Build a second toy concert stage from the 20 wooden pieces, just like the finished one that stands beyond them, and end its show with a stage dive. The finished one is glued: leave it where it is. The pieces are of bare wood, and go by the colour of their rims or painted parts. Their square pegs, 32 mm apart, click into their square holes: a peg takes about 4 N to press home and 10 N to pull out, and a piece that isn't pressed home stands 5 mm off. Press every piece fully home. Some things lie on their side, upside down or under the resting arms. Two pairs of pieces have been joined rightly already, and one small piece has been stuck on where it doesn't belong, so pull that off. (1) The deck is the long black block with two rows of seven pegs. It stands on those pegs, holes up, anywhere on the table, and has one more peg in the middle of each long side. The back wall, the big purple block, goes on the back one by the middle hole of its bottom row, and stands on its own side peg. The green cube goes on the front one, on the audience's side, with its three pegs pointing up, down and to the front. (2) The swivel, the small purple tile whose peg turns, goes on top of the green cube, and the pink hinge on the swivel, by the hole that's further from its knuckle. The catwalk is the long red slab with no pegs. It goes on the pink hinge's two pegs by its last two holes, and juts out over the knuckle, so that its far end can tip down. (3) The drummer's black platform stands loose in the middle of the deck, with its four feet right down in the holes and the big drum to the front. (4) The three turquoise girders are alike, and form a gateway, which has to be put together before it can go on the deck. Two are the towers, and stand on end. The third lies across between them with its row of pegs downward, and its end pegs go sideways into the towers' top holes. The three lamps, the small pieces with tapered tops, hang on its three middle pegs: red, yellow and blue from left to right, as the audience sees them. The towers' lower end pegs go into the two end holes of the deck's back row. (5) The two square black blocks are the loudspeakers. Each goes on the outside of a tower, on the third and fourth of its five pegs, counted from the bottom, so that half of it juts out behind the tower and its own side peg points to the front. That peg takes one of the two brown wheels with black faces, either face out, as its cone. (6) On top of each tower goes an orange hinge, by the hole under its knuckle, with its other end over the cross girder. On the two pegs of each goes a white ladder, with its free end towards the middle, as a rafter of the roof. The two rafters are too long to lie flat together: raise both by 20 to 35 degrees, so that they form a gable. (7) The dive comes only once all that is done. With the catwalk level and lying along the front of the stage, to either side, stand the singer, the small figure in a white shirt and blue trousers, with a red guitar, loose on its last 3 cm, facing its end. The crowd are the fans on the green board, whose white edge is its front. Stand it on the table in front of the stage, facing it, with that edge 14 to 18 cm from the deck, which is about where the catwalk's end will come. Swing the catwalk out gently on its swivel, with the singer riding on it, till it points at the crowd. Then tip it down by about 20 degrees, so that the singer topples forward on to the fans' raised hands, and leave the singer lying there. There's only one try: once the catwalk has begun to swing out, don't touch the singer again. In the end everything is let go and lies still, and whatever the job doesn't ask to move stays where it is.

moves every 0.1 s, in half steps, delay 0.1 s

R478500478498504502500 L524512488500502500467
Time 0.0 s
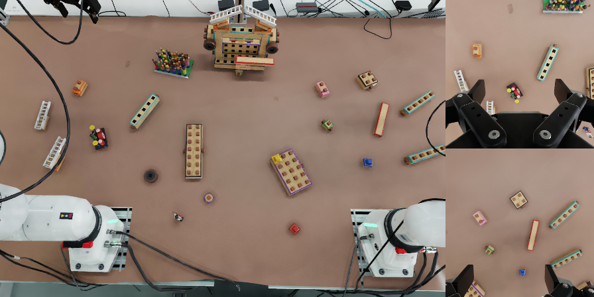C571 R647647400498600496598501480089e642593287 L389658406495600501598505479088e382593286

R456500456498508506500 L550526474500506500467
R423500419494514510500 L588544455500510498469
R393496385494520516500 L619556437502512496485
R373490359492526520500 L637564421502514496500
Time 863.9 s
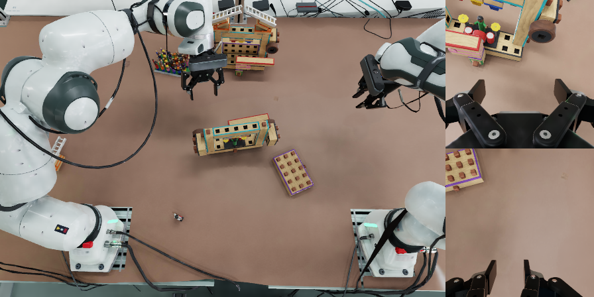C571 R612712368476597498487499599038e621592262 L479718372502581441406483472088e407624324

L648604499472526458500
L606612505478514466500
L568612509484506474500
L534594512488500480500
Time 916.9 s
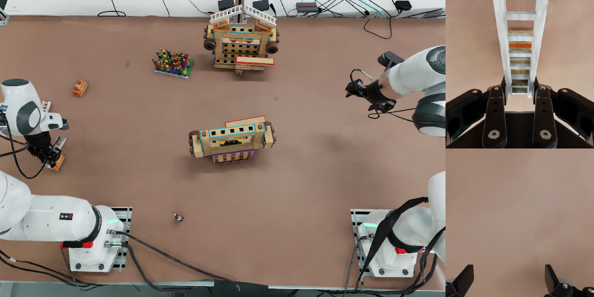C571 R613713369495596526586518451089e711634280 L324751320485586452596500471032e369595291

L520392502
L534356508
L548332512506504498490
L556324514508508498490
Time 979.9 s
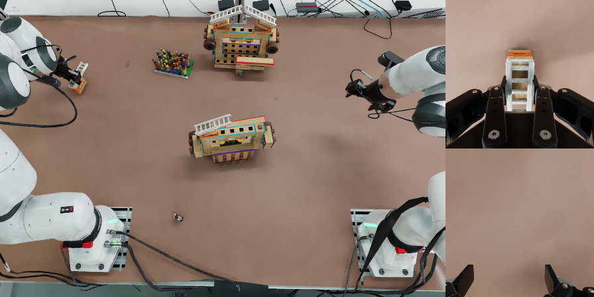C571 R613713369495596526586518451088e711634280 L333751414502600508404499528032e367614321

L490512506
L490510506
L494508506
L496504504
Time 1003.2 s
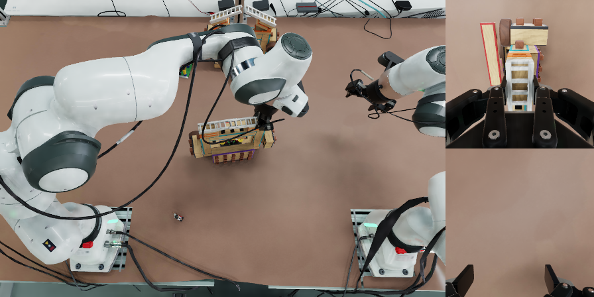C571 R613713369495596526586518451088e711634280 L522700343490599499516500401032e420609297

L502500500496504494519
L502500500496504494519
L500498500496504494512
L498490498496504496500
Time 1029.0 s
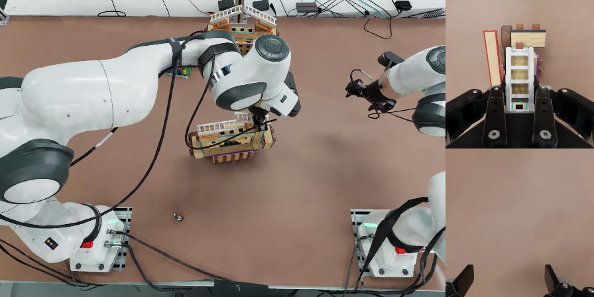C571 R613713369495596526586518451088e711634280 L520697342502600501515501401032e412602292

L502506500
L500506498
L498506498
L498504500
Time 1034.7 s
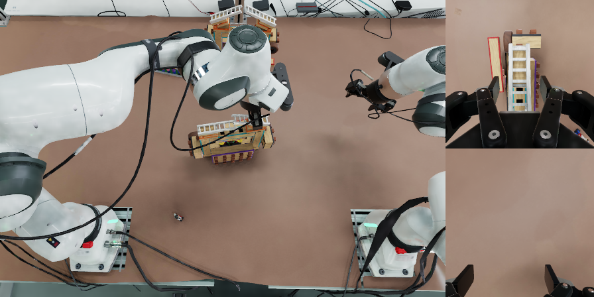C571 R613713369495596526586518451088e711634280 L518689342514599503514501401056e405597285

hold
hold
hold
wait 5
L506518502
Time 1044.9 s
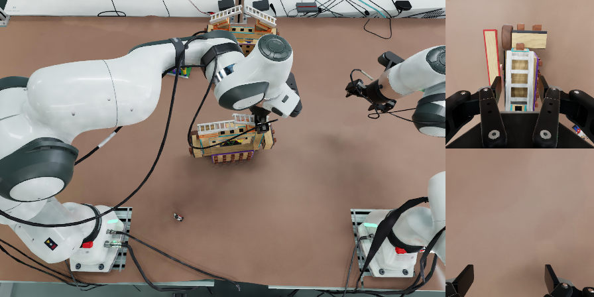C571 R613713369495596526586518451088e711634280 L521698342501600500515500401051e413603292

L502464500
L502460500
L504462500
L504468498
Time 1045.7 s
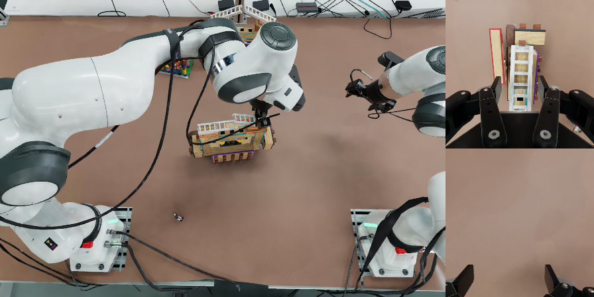C571 R613713369495596526586518451088e711634280 L520689343501600502516502401051e412602291

L506496496
L506498496
L506498496
L506498496
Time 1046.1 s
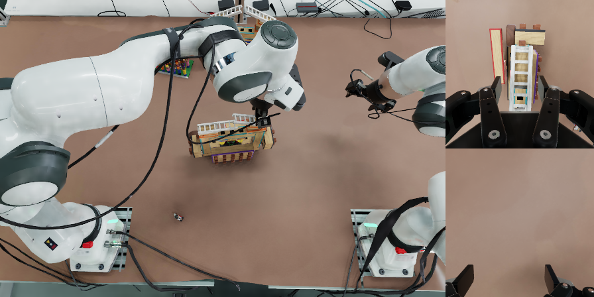C571 R613713369495596526586518451088e711634280 L520688343501600502515502401051e412601291

L504500496
L504500496
L504502496
L504502496
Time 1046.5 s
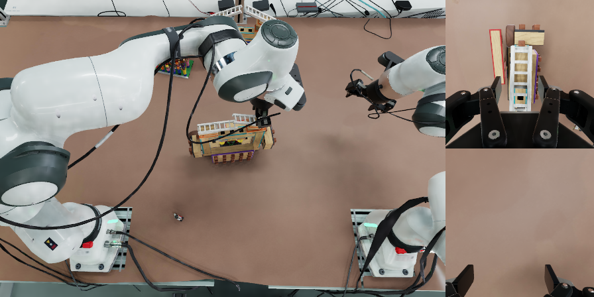C571 R613713369495596526586518451088e711634280 L521688342501600502514502401051e412601291

hold
hold
hold
hold
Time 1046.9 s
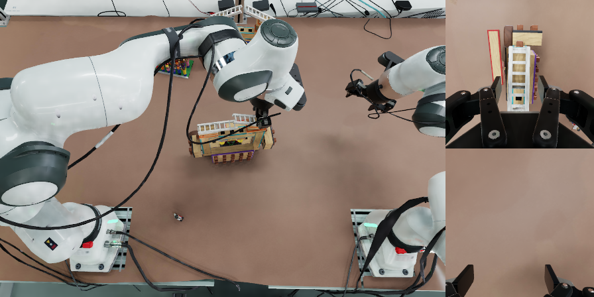C571 R613713369495596526586518451088e711634280 L521688342502600501515500401051e412602291

hold
hold
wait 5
L492500500502500494504
L486500498502502488500
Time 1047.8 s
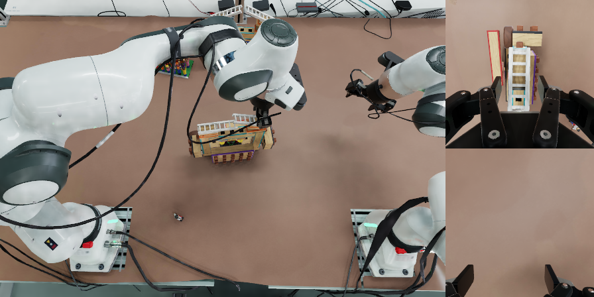C571 R613713369495596526586518451088e711634280 L521688342502600500515500401051e412602291

L480500498504504484500
L468500496506504482500
L460498494506502484500
L458498490506500488500
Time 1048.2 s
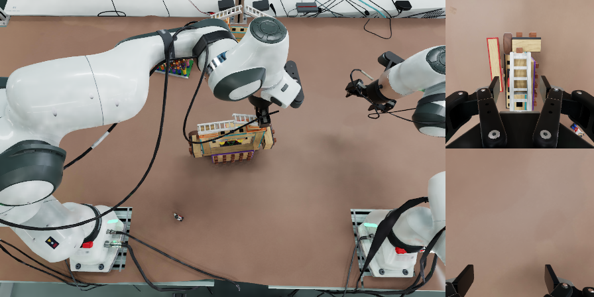C571 R613713369495596526586518451088e711634280 L522688343509600499513498401055e410600290

L462498490506500492500
L470500490506500496500
L478500492506500496500
L482502494506500496500
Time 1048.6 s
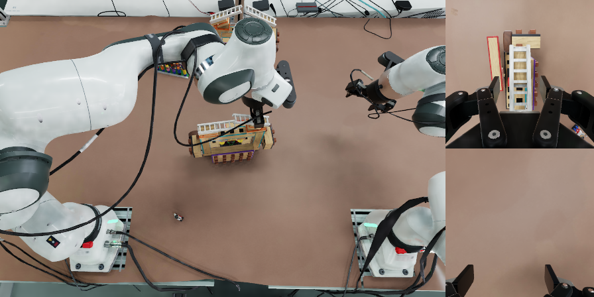C571 R613713369495596526586518451088e711634280 L519688342513599499512498401055e406598287

L484502496
L482502496
L480502494
L482502494
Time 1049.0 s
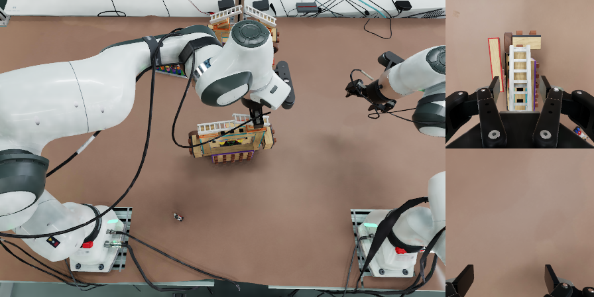C571 R613713369495596526586518451088e711634280 L519688342514599501512500401055e405597285

L488502496
L496502498
hold
L504504502
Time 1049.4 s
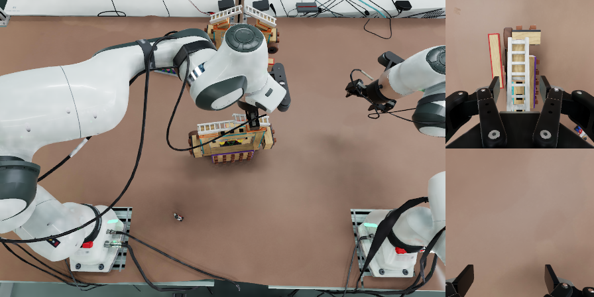C571 R613713369495596526586518451088e711634280 L516688341514599502512501401055e403596283

L506504504
L506502504
L506502504
L506502502
L506502502
L506502502
L506502502
L506500502
L506500502
L506498502
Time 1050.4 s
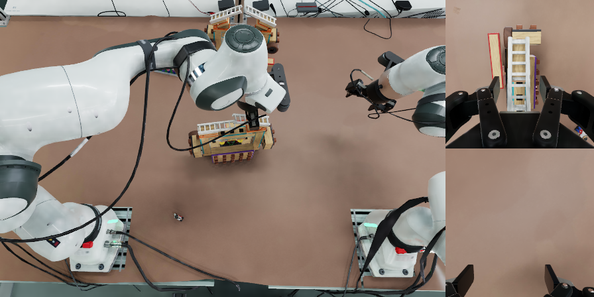C571 R613713369495596526586518451088e711634280 L517688341514599502512500401055e404596284

L504496500
L504498500
hold
hold
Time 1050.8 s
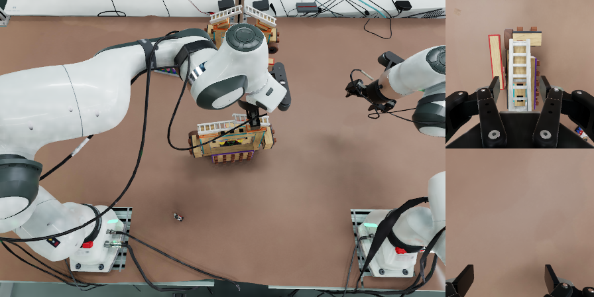C571 R613713369495596526586518451088e711634280 L517688342515599502512500401055e404596284

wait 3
L500516500
L502532502
L504546502
L506556504
L504552504
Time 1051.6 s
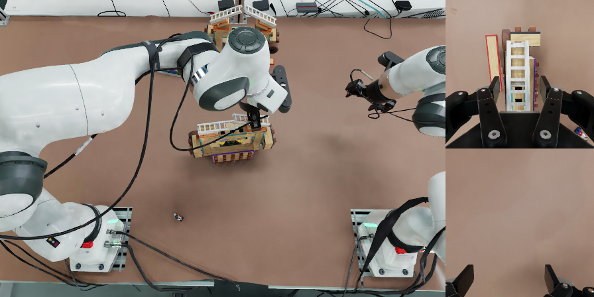C571 R613713369495596526586518451088e711634280 L518692341514599501512499401055e405597286

L500544504
L494528504
L492514504506498502500
L488506504508498502500
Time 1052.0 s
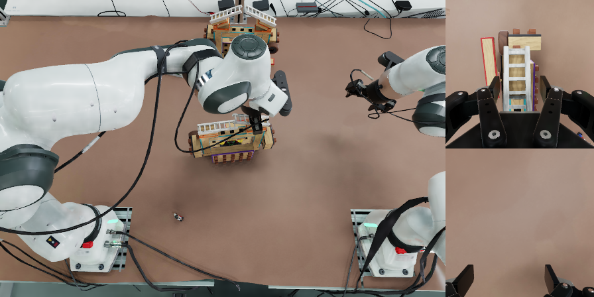C571 R613713369495596526586518451088e711634280 L520698341515599499512497401055e408599288

L488502504508498502500
L488502506508498502500
L488502506508498502500
L488502506508498502500
L488502502506496502500
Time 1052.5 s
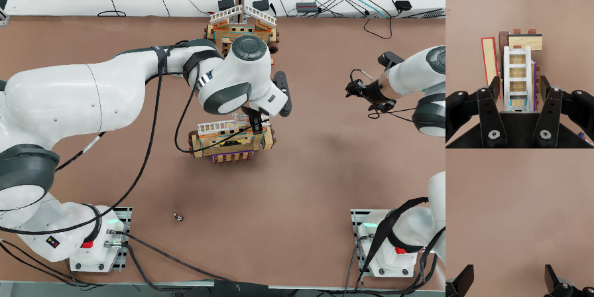C571 R613713369495596526586518451088e711634280 L520698342514599500511499401055e408599288

L490498500
L492496498
L494494498
L496496500
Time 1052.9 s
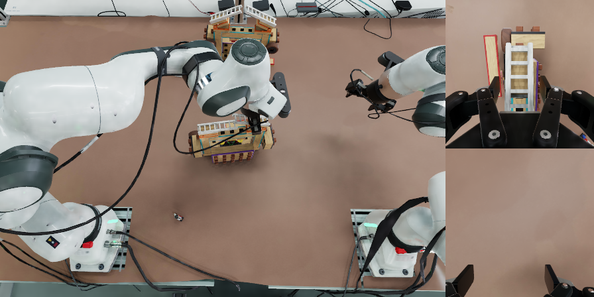C571 R613713369495596526586518451088e711634280 L519698342513599502513500401055e407598288

hold
hold
hold
hold
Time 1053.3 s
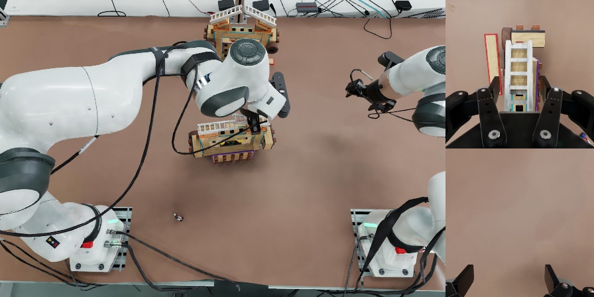C571 R613713369495596526586518451088e711634280 L518698342513599502513501401055e407598287

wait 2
L504502500
L504502500
L504502500
L504502500498500500460
L504502500498500500460
L504502500498500500460
L504502500498500500462
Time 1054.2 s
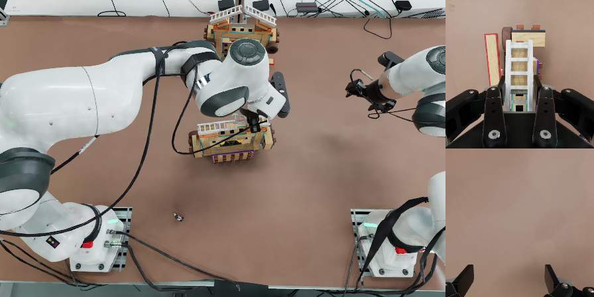C571 R613713369495596526586518451088e711634280 L518698342513599502513501401032e407598287

L504502500498500500468
L504502500498500500468
L504502500498500500468
hold
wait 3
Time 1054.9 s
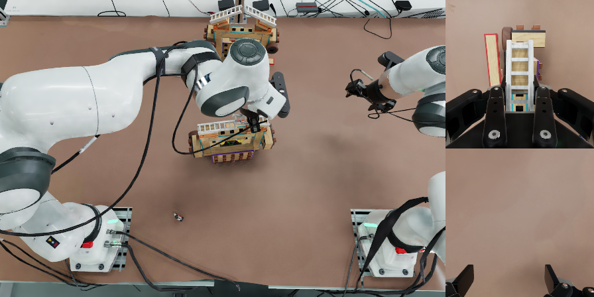C571 R613713369495596526586518451088e711634280 L518698342513599502513500401032e407598287

hold
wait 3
L502496498500500506490
L502494500498500512490
L504494500498500518490
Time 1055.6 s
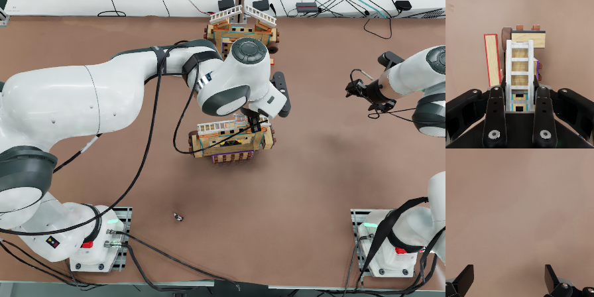C571 R613713369495596526586518451088e711634280 L519698342512599501513500401032e408599288

L506494500500502520490
L504494500500502520490
L504494500500500518490
L502494498502500514490
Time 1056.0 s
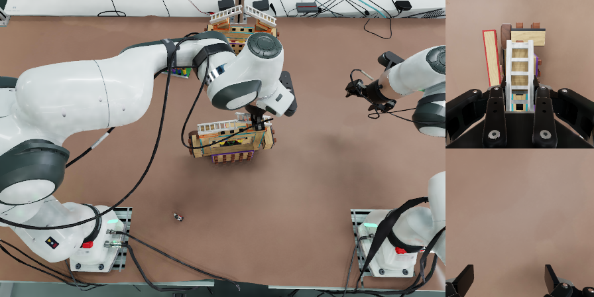C571 R613713369495596526586518451088e711634280 L519697342504600499513499401032e411601291

L500496498502500512490
L500496498504500508490
L500496498504500506490
hold
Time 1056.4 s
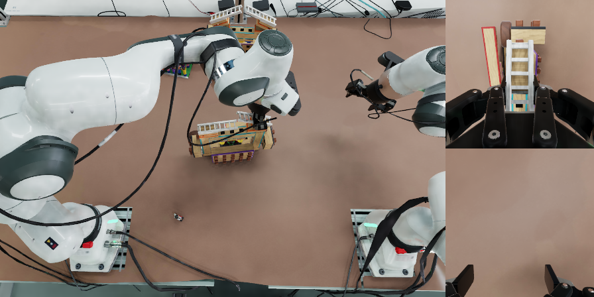C571 R613713369495596526586518451088e711634280 L520697342500600498513498401032e414603293

hold
hold
hold
L498498500502500498490
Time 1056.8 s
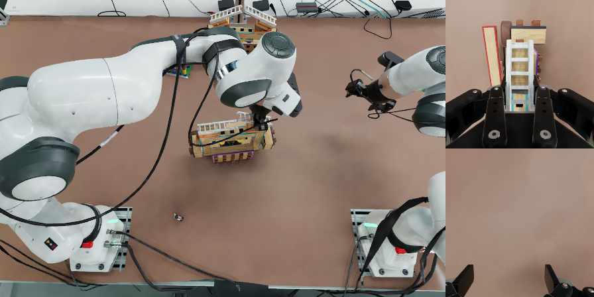C571 R613713369495596526586518451088e711634280 L520697342498600500513500401032e414603293

L496500500500500494490
L496500500500500492490
L496500500500500490490
L496502500500500490490
L496502500502500490490
L496502500500500490490
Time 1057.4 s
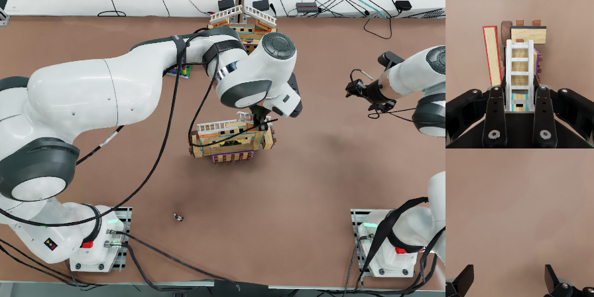C571 R613713369495596526586518451088e711634280 L520697342498600500513500401032e414603292

L496502500500500490490
L496500500500500492490
L496500498500502494490
L496500498
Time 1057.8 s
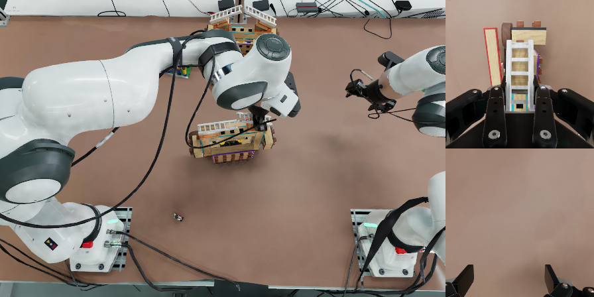C571 R613713369495596526586518451088e711634280 L520697342502600501514501401032e412602291

L496500498
L496498498
L498498498
L498498498
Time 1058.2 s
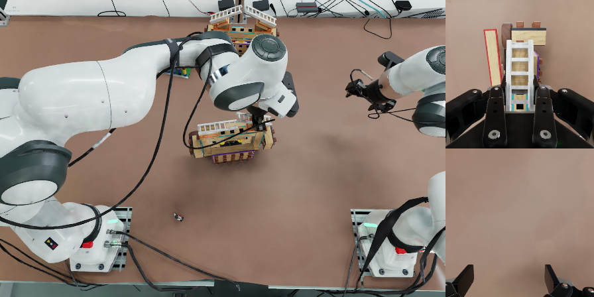C571 R613713369495596526586518451088e711634280 L520697342503600501513501401032e412601291

hold
hold
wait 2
L500498500498500502519
L502500500498500502519
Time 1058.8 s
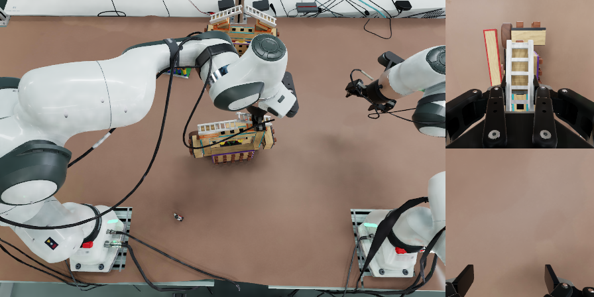C571 R613713369495596526586518451088e711634280 L520697342503600501513501401032e411601291

L502498500498500502519
L504498502500500500512
L508498502
L508498502
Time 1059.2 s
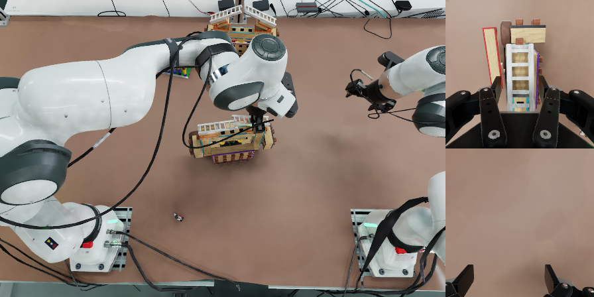C571 R613713369495596526586518451088e711634280 L519698342503600501512500401051e411601291

L508498502
L508498502
L508498502
L506500502
L504502500
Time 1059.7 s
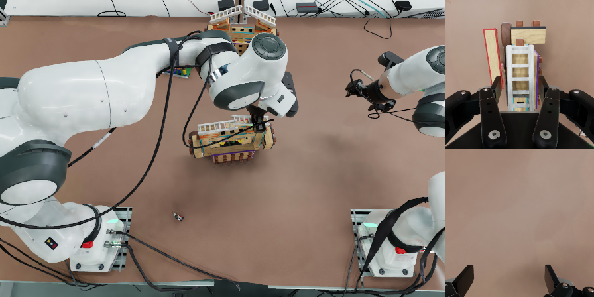C571 R613713369495596526586518451088e711634280 L519697342503600501512501401051e411601291

L504502500
L504504500
L504504500
L504504500
L504504500
L504502500
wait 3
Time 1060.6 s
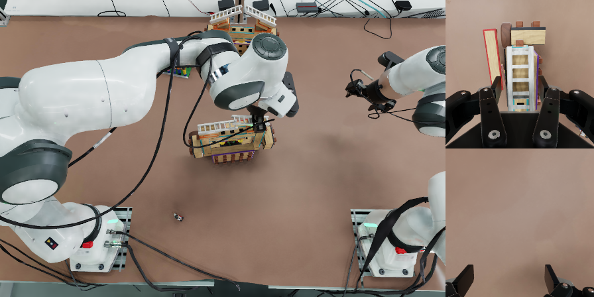C571 R613713369495596526586518451088e711634280 L520697342503600501512500401051e412602291

hold
hold
hold
hold
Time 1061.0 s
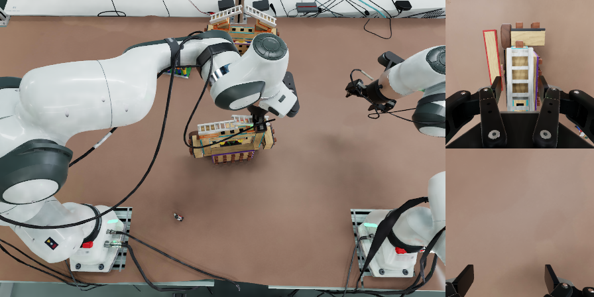C571 R613713369495596526586518451088e711634280 L520697342503600501512500401051e412602291

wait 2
L498492502
L498484502
L496474502
L494464500
L490460498
L488458494
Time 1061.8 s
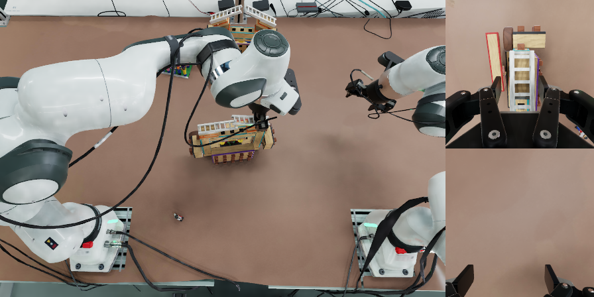C571 R613713369495596526586518451088e711634280 L521694343504600501513501401051e412602291

L486460492
L486464490
L486470490
L486476490
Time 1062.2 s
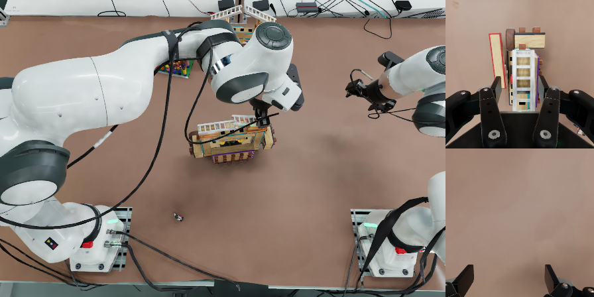C571 R613713369495596526586518451088e711634280 L521690343504600502513501401051e412601291

L486482490
L486486490
L484488490
L484490490
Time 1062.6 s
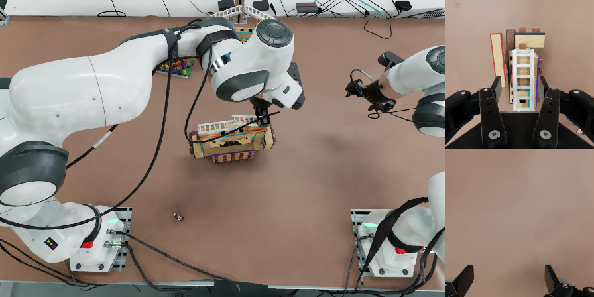C571 R613713369495596526586518451088e711634280 L521688343504600502513501401051e411601290

L488490490
L490494492
L494498494
L494502496
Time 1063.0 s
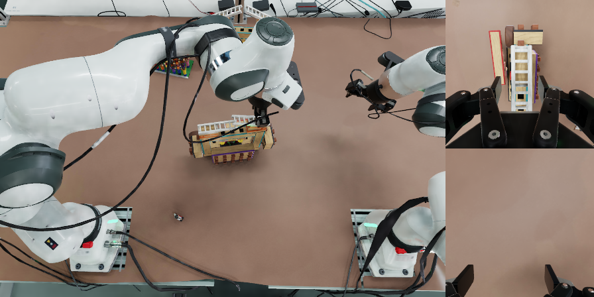C571 R613713369495596526586518451088e711634280 L520686342503600501513501401051e411601290

L496506498
L496506500
L496506500
hold
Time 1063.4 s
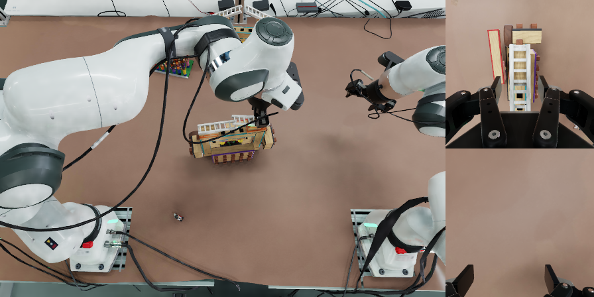C571 R613713369495596526586518451088e711634280 L520687342503600501513500401051e411600290

hold
hold
L500498504
L502498504
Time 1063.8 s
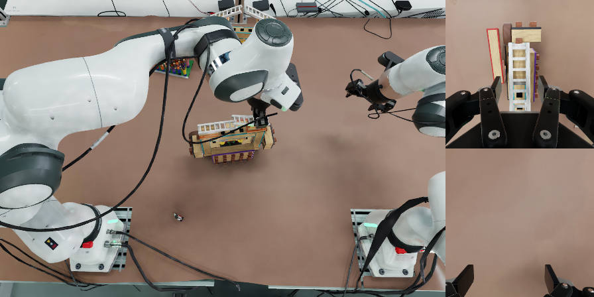C571 R613713369495596526586518451088e711634280 L519687342503600501512500401051e410600289

hold
hold
hold
hold
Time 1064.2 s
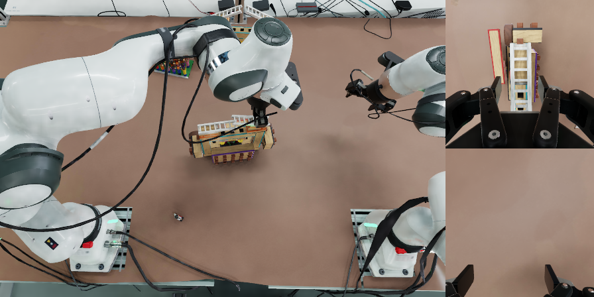C571 R613713369495596526586518451088e711634280 L519687342503600501512501401051e410600289

hold
L506506500500500496504
L512512500500498490500
L516518500500498484500
L514520502502498482500
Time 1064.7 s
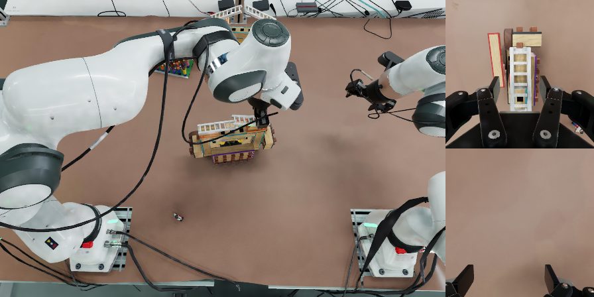C571 R613713369495596526586518451088e711634280 L521688342507600501513500401055e410600289

L510518502502500482500
L508514498502500484500
L506510496502500488500
L504506496502500492500
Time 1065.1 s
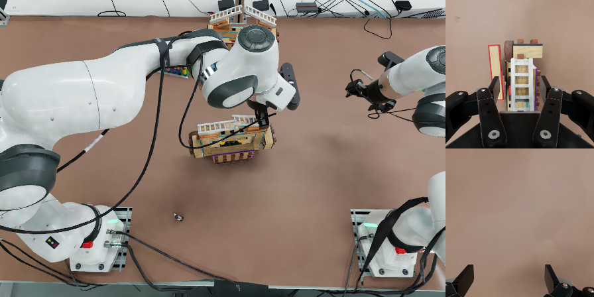C571 R613713369495596526586518451088e711634280 L524691343516599502513500401055e408599288

L502502494
L502500494
L500498496
L502498496
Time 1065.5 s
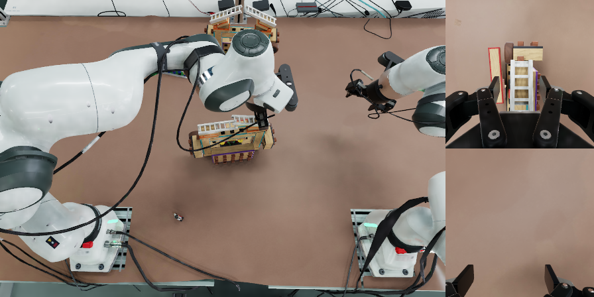C571 R613713369495596526586518451088e711634280 L524692343519598503514500401055e407599288

L502498496
hold
hold
hold
